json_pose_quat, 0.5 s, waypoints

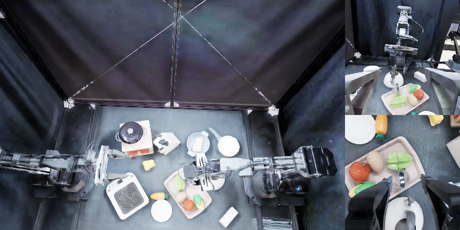R 3 -87 161, 1 50 -86, 98 17 11, 42. L 1 172 301, 0 -100 2, -100 0 9, 63. Camera -230 19 1229, 45 -2 -90, 2 -100 3
{"right": {"position": [0.003, -0.087, 0.161], "rotation": [0.162, -0.612, -0.746, -0.205], "gripper": 0.042}, "left": {"position": [0.001, 0.172, 0.301], "rotation": [0.526, 0.516, -0.473, 0.482], "gripper": 0.063}}

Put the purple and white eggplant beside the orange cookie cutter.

{"right": {"position": [0.008, -0.090, 0.110], "rotation": [0.000, -0.597, -0.802, 0.006], "gripper": 0.039}, "left": {"rotation": [0.526, 0.516, -0.473, 0.483]}}
